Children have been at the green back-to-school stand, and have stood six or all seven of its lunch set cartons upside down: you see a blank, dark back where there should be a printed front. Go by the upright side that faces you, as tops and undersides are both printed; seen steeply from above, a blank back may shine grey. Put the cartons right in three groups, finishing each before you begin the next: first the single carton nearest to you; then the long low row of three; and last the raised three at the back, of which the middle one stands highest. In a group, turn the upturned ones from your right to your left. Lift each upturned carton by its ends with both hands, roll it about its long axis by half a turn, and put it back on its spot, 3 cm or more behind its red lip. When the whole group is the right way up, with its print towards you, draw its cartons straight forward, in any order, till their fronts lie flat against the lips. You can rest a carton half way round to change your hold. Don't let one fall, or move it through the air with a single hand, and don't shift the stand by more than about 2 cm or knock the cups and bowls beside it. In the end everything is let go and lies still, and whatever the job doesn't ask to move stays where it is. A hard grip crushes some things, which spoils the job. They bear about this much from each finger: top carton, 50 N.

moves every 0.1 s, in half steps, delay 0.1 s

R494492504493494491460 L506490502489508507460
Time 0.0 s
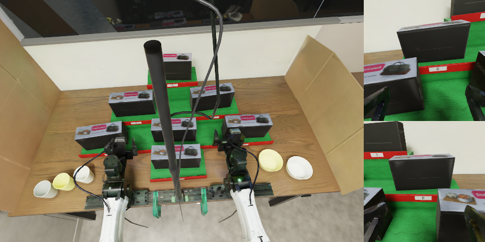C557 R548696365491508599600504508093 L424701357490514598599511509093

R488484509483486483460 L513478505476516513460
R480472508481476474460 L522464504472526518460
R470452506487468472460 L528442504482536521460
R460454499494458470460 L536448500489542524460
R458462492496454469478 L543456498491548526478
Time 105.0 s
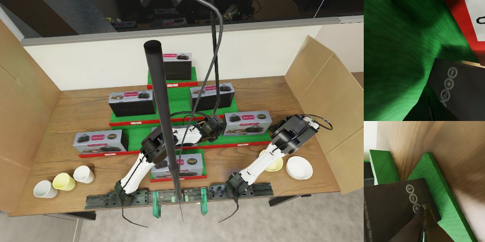C557 R617733387451564558553576461000 L550736386551571548562431537000

R460502501497494508500 L536460489503508486500
R456496504499494508500 L544446488502512482500
R463494502499494508500 L537448492502510484500
R468494501500496506500 L529452497502506488500
R474494501501496504500 L525452502504504489500
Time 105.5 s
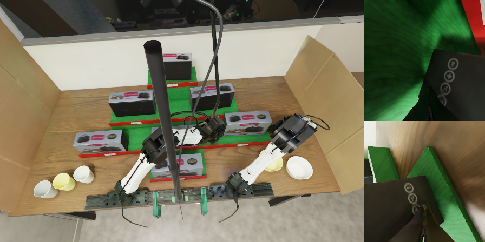C557 R615734387448564557552576462000 L552735384554570546561429535000

R474496501 L524452504504502489500
R474496501 L524452504504502489500
R474496501 L524452504504502489500
R469494504502496507500 L537442498505506485500
R466492507505496510500 L552432491507510481500
R470490487501496509500 L554426468505510479500
R476488466498494506500 L557420446504510476500
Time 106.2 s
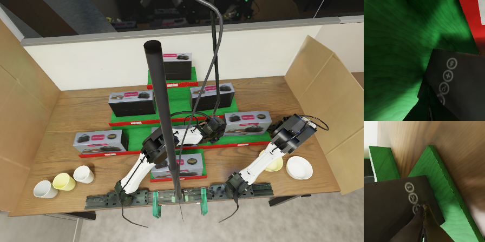C557 R614734387448563558551577462000 L553735384554570546562430536000

R478492448497494503500 L558422427504510478500
R479492440497494503500 L558424412502512477500
R479494446497492501500 L557424412500512475500
R474492465499490504500 L553424434500512475500
R470492470499490504500 L550424443500510475500
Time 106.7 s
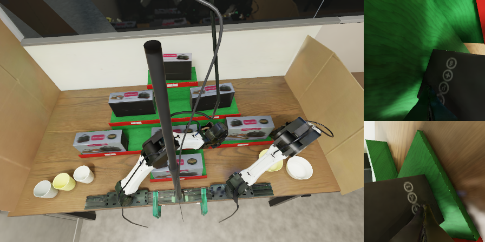C557 R616734378448564557551577461000 L554735375553571547562430535000

R469494472499492504500 L548424447500510475500
R470494470498492506500 L547424445500512475500
R473494469496492505500 L549424445500512475500
R472494471496492505500 L550426448502512475500
R471494473496494505500 L550424450502510475500
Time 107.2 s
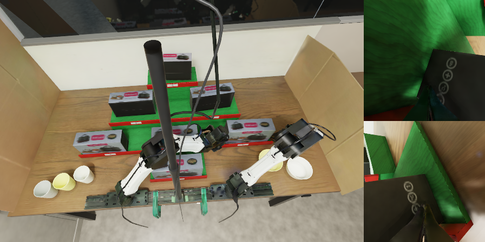C557 R616734374448564557552576462000 L554735372552571547562430536000

R471496473495494507500 L547426451502510475500
R471496473495494507500 L548426453500512475500
R471496475495494507500 L546426459500512475500
R472496477493496508500 L547426463500512475500
R472496477493496508500 L547426463500512475500
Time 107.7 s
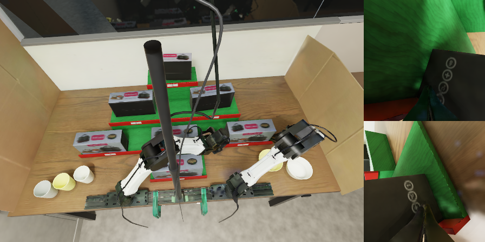C557 R616734373448563557554577464000 L554735369552571548561430536000

R472496477491496507500 L547426463500512475500
R472496477491496507500 L549426464500514475500
R472496477491496507500 L548426466500514475500
R472496477491496507500 L549426464500514475500
R472496477491496507500 L549426464500514475500
R488494481495498502500 L527444478502508484500
R503490484497500497500 L508464490501502490500
R514488486498500493500 L492478499501496496500
R527484488500502487500 L473496512503490503500
R541480493503502480500 L453514524503486510500
R552478497504504476500 L440528532503482516500
R550452496503512486500 L457502527504488512500
R548424496501520498500 L472474524504494506500
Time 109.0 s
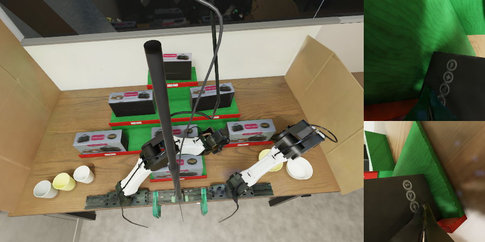C557 R617734373449564558555576464000 L552735370549571550562431537000

R549398500497526503500 L477446522502498505500
R548388508496528505500 L482420521504502501500
R539388520495526507500 L487398525505504498500
R532392528492526510500 L486390527504504495500
R523406536488526517500 L481396529502504494500
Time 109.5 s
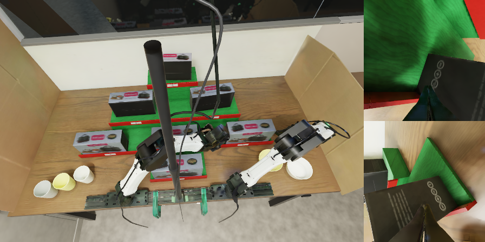C557 R621719374451562560542578453000 L550727370547574548565434537000

R516416544481526523500 L476404532500502494500
R502424554478526526500 L468412537497498490500
R495438557477528528500 L464414542494494487500
R484450556475528529500 L456420546491492484500
R478454556475528529500 L455422550489490483500
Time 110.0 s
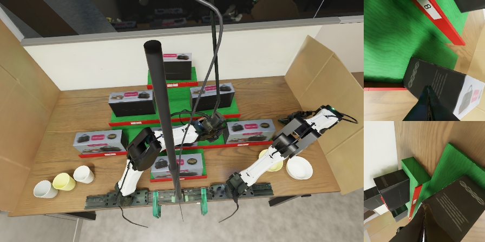C557 R619703384449562560520576438000 L545710375550573545562433540000

R474450555478526526500 L450430552488490481500
R472448554479526522500 L449434554488488479500
R467446552482526521500 L445440553486486478500
R462444552482526521500 L445442553486486478500
R455444554482526521500 L446442551485488476500
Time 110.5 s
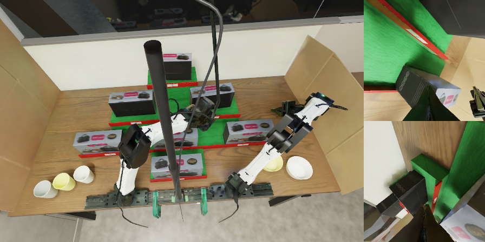C557 R610697394445561556500568426000 L536701385554572543553431548000

R455440556482526521500 L443442552485488476500
R452444557481526523500 L443444552486488474500
R454450558481526525500 L444444550488488474500
R456468559477526528500 L443446548488488474500
R458482559475526529500 L442448550486488474500
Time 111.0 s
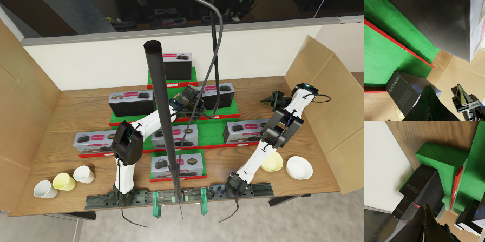C557 R598694406440560553480553418000 L526693395560568542540429558000

R457486561472526531500 L443468552483486477500
R457488561472524531500 L447488555480486478500
R456490565472524532500 L448494556480488478500
R454492564472524532500 L450502559480488478500
R473496546479520524500 L465516540482492485500
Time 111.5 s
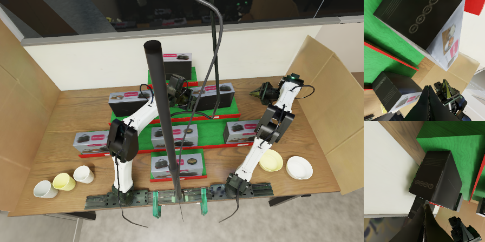C557 R585691417435556551462534414000 L515686406567561542524428566000

R478494539479518522500 L467526539482492485500
R480492538480518521500 L470524538482494485500
R479494541481516519500 L465522545484492484500
R484496533486512514500 L470522536487492489500
R490496528490510511500 L477522530487494489500
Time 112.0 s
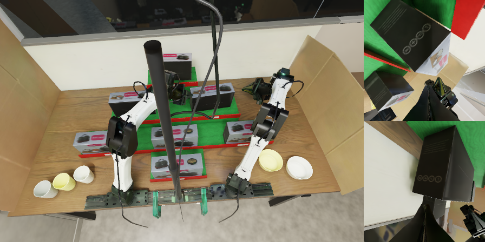C557 R576690424430553549451515414000 L509685413571557541514431571000

R495496526490510509500 L482520528488496487500
R493496525491508507500 L480522531488496487500
R493498525494506506500 L479524531487496489500
R494498523494506506500 L480524527489498490500
R496498522495506507500 L482522526489498490500
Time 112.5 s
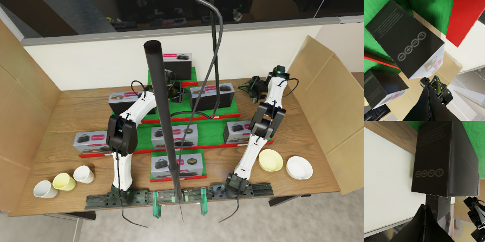C557 R573689427429551548448506415000 L507685416574554540510433573000

R498498523496506505500 L481522525489498490500
R499498521496506505500 L481524525489496490500
R502500518497506501500 L484524522490496492500
R507500515 L486526516491496497500
R511502512 L486528514490496499500
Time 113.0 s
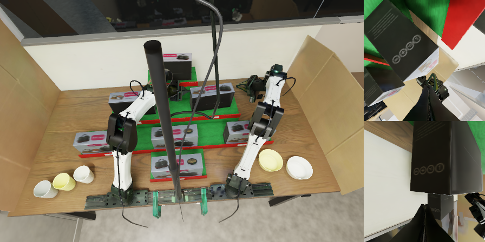C557 R570688429428550548445501416000 L506685418578550539506433574000

R511502510 L486528514492496499500
R511502510 L486528514492496499500
R511502510 L486528514492496499500
R511502510 L487522512494496500500
R510502508 L493512508
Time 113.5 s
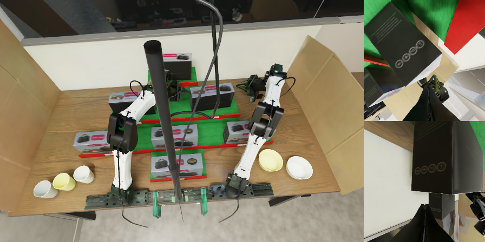C557 R571688429428550548445501417000 L505687419577551538505435576000

R507504505 L497502503
R506504502
R506502502
R504502499
hold
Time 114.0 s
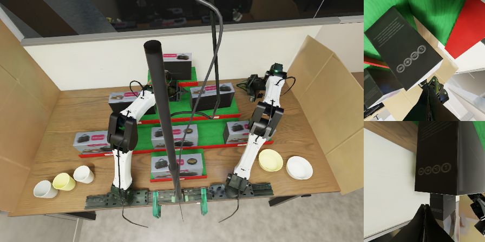C557 R571688430429550549445502417000 L505688420577551538504436577000

hold
hold
R493512495 L504530499497500501500
R486524493503500499500 L508560496
R481532487 L507582492492500504500
R479538482 L505614485485498507500
